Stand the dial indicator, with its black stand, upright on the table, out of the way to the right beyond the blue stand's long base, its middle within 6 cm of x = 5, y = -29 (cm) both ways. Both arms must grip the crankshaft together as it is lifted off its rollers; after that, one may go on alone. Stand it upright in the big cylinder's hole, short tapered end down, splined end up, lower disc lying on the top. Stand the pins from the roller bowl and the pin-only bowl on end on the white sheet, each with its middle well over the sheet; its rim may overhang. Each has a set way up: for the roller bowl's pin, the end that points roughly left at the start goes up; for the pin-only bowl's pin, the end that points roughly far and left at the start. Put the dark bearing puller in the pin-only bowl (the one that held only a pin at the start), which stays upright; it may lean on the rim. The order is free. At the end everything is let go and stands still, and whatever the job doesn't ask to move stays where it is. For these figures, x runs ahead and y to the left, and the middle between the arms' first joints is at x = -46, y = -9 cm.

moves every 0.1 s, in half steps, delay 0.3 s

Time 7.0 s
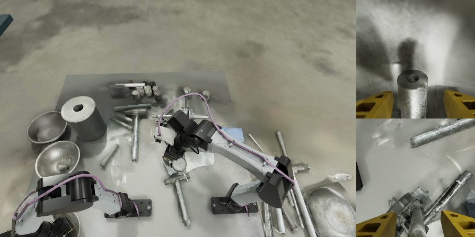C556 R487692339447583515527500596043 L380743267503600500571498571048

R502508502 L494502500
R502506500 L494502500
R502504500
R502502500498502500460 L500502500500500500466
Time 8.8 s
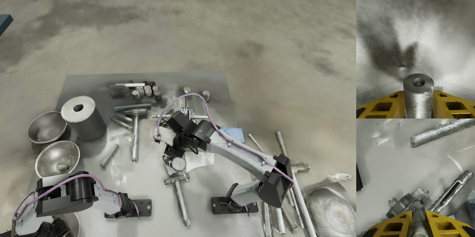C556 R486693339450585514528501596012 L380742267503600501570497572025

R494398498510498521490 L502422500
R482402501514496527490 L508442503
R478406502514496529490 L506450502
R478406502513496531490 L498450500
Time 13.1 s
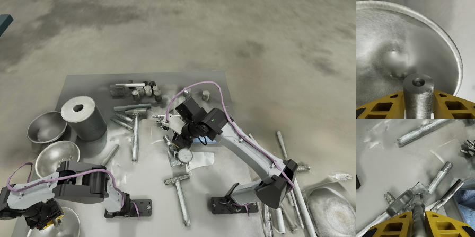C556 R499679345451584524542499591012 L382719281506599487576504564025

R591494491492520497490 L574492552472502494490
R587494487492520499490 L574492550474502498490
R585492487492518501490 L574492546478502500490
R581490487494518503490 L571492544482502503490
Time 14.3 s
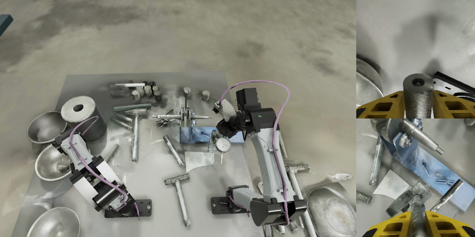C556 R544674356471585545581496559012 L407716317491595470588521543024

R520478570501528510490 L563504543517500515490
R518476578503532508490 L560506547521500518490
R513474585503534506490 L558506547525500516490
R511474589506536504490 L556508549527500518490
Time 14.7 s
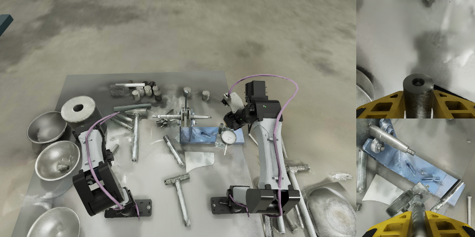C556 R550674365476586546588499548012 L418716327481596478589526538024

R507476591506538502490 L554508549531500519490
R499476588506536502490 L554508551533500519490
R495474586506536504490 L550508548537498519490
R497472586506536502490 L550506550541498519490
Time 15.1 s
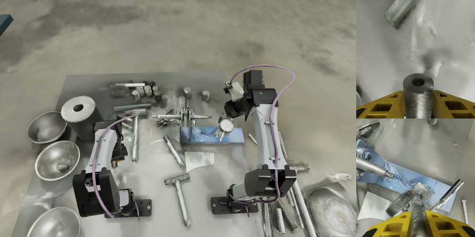C556 R553674379483586549594499534012 L429716336474596493590526535024

R501472586508538503490 L550508550543498520490
R505470587508538501490 L550508552547498518490
R507474585510540499490 L550510552549498516490
R507476583510540497490 L552512552551500516490
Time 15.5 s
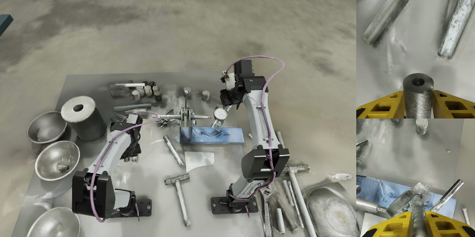C556 R550676393488586549598501521012 L441718344469594511591526533024

R508488575508538497490 L554512553551500514490
R510494571508536497490 L556514553553500512490
R513504565506534497490 L558512551555502509490
R515510563508532497490 L562510547558504507490
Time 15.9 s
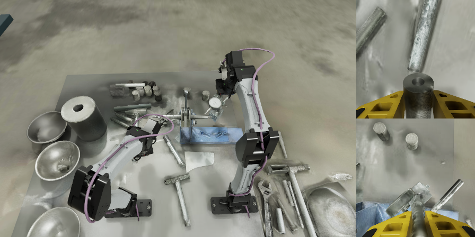C556 R549678408496586551600501507012 L453721350466589531592523532024

R515510563510530495490 L565504543558506505490
R515506565512530495490 L569500544560508503490
R514484545515524493490 L569494538558508501490
R516462527517520493490 L571488534558510499490
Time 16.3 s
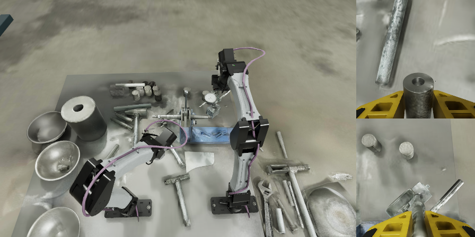C556 R548687419500588548600502496012 L466725354468579552594518529024

R517442507517516493490 L570482530558512499490
R518444499515512493490 L568480524556512497490
R518448497513512493490 L567476518552512496490
R518454496511510493490 L569472512550514496490
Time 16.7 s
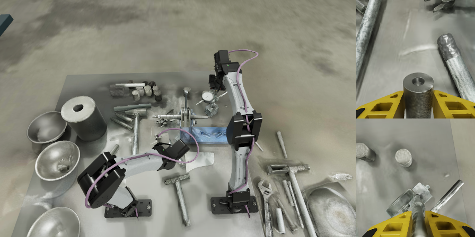C556 R548692425503587549600502491012 L479727356477567571597511521024

R517454493509510493490 L568470506548514498490
R514458495508508495490 L566472501546516500490
R509470493506504497490 L564472497542514499490
R505484492 L563470493540514499490
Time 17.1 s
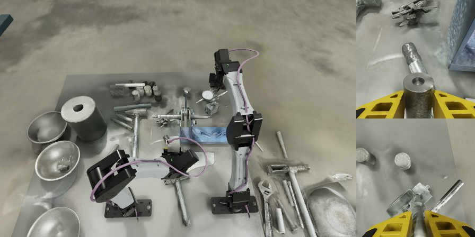C556 R549689426505586551599501488012 L492727356488553584599505511024

R501490492 L563468491538514497490
R501492492 L561468487536514497490
R501492492 L559470487532514497490
R500490494 L559470485531514494490
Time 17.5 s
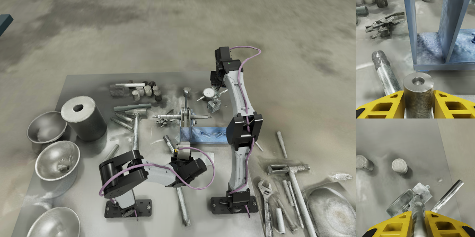C556 R550687426508585552599500486012 L505726353501541591600503498024

R500490494 L559472487529514494490
R500492496 L559474487527512492490
R500494498 L563478493523512492490
L566478497521514490490
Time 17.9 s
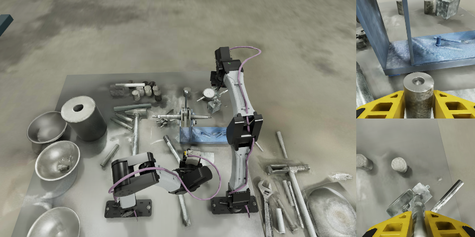C556 R550686425508585552599500486012 L517726350513531594599504485024

R500504502 L571484514519512488490
R500506504 L570494522517512485490
R500506504 L554492521513510487490
R500502504 L540494525511506487490
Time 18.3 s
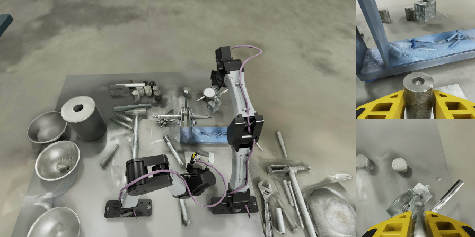C556 R550685425508585553599500486012 L527727348521525595597506476024

R500500504 L527492532509502487490
R500500504 L525496536507500489490
R500500504 L516496527507500491490
R500500504 L512496519507500491490
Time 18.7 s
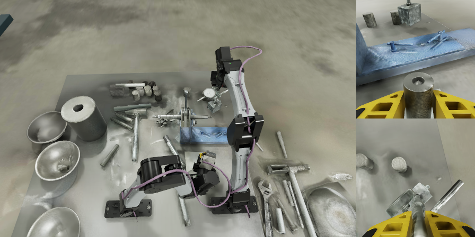C556 R550685424508585552599500486012 L534731351527521594596505472024

R500500504 L509498513507500491490
R498500504 L509502513505500492490
R498500504 L507502515505498492490
R500500504 L507498517505498490490
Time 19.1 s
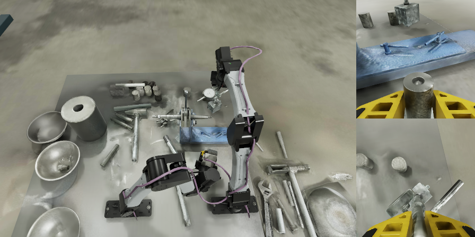C556 R550685424508585552599499486012 L536733354527521594596504471024

L507498517505498490490
L503498514505498490490
L503494510505498492490
L501488508507498493490
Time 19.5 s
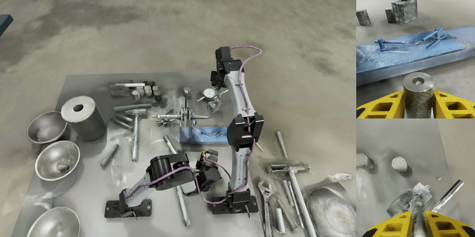C556 R550685424508585552599500486012 L537736355527521594596504471024

L501486508507498491490
L499486508507498493490
L499486508505498492490
L499486508505498492490
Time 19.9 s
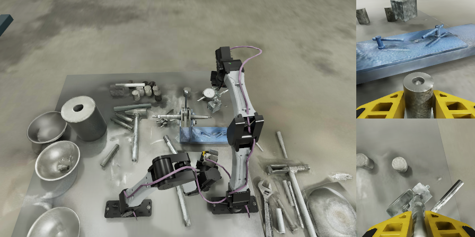C556 R550685425508585552599500486012 L538737355527521594596504471024

L500488506502498494490
L500492502
hold
hold
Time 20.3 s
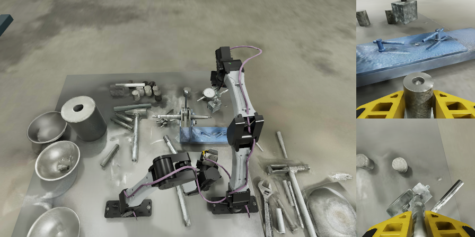C556 R550685425508585553599500486012 L538735356527519594596502472024

hold
R500518502 L500506496
R500538502 L500514494
R500546500 L500520494
R500542494 L498524496
R501522488 L498518496
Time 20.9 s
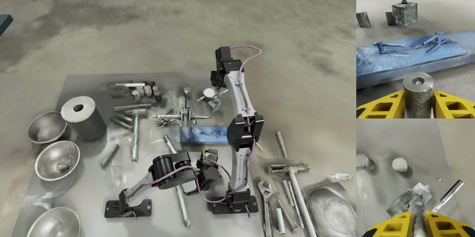C556 R550687426507584553599500486012 L538735356527518594596501472024

R499520484 L500508496
R501520486
R501520488
R501520490 L500500496500500498514
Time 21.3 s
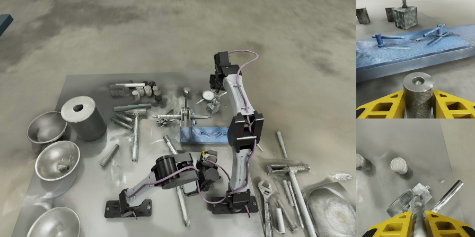C556 R550692426508584554599500486012 L538739356527519594596502472024

R501520490 L498500496500500498511
R501520490 L498500496500500500517
R501520490 L498506496500500504508
R501520492494502500514 L498510496498502506505
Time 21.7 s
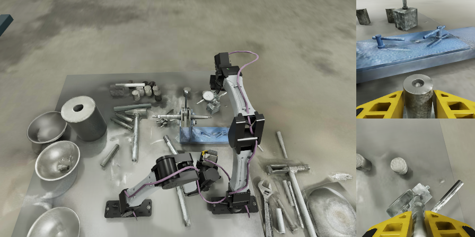C556 R550692426507584554599500486012 L538737356527517595596500473036

R500522494494502500513 L498510496498502506500
R501524492492502499529 L496490482498502506500
R503576468468502495518 L491470467498502506500
R502602448450502494510 L484452453498502506500
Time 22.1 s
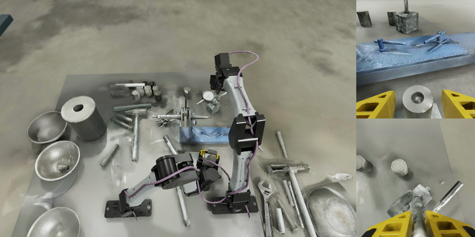C556 R549685429506576565599503487024 L538737357526516595596499473044

R502592432444500493500 L480438448
R499568420444500493500 L467438461495492488500
R497548413446500494500 L454444474490486477500
R496552403447488484500 L440452495487480467500
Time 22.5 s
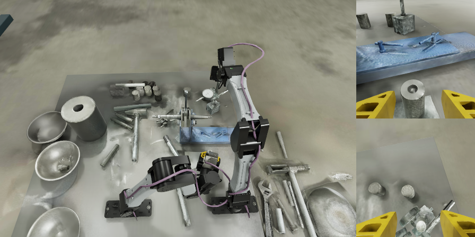C556 R549676430506569572599506486042 L538730350529516594596500471044

R494560397446476473500 L437456507483478460500
R493574393447466465500 L434462517483478458500
R493580395451458460500 L432466520481480458500
R490596397451454458500 L429470528481478458500
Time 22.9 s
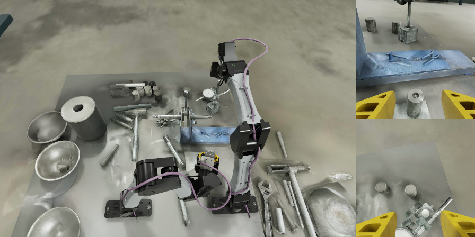C556 R548666425505568573599504490042 L533719347526515595596482477044

R490600407455452458500 L429472528481478458500
R487600417459452459500 L431476528481480458500
R483600420463450461500 L430480526481482460500
R480600422465450461500 L432484526479484460500
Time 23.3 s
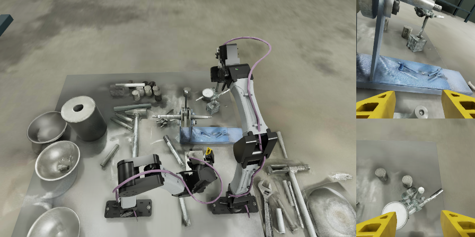C556 R546662414503568574599488507042 L525711351519516597590457489044

R480602424467450461500 L434484525479484460500
R480604426467450461500 L436488523479486460500
R480608426467450459500 L438492519479486460500
R478612428469450459500 L438496519479486460500
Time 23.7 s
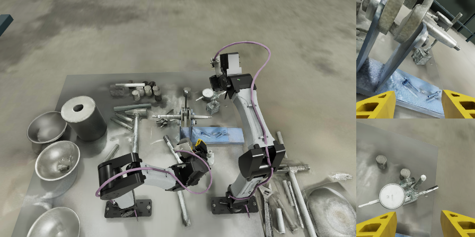C556 R544661405499564577592471525042 L515704356513518597576436502044

R478616428469448459500 L438498517479486458500
R478618428469448459500 L436496517479486458500
R480620430471450459500 L438494517479486458500
R478624430471450459500 L439494515479486458500
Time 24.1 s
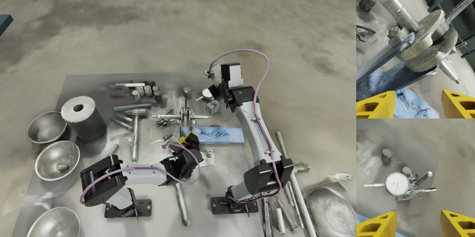C556 R541662397493560580579455541042 L506698360508522597558420513044

R476626430471450459500 L443496515480486456500
R476628432473450460500 L447492516480486454500
R476630432473450458500 L451488516482486452500
R475634434473450458500 L454490520482484452500
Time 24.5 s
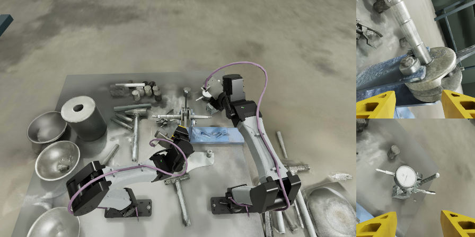C556 R539665388486555582561439551042 L495695364504527596536410524044

R475634436473452458500 L460494521484486455500
R480628450469464465500 L475502512487492467500
R482626454469466467500 L490506501490498479500
R483626458466468469500 L500504496493502487500
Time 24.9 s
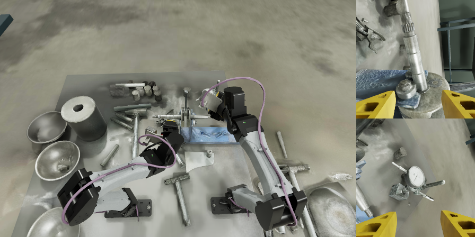C556 R536668381478550584540426554042 L487692369500532595511406531044

R484632456466470469500 L500502496495502494500
R485628461462474473500 L500498496496502496500
R485624465462476475500 L498498496
R487624469462478475500 L498496496
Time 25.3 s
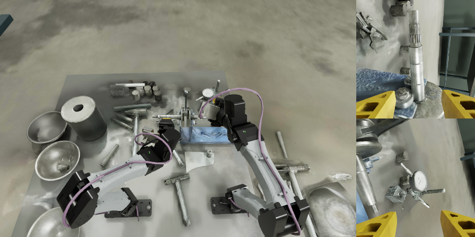C556 R534671378473547584526419553042 L486693369501534594503406534044

R487630467462478473500 L498496498
R487632467462478473500
R487630467462478473500
R491624469460482477500
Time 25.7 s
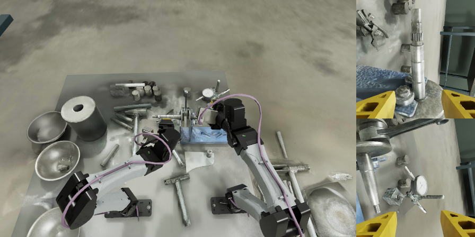C556 R532673376469545584516416551042 L486692369502535594502406535044

R494618471457486480500
R496616472455490482500
R498618472453492484500
R498620472453492484500
